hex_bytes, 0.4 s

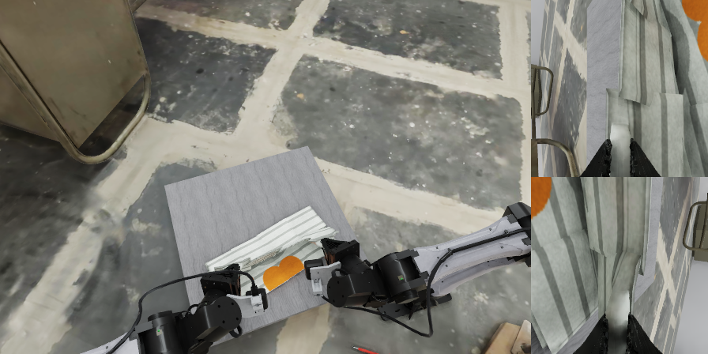R 148 784 323, -42 48 77, -15 -88 46, 11. L -70 756 248, 29 45 84, 12 86 -50, 12. Camera 939, 0 83 55, 100 0 0

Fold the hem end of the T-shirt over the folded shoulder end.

7E48317E780689D7B1FFF86C81E77F82F7577B2FFF
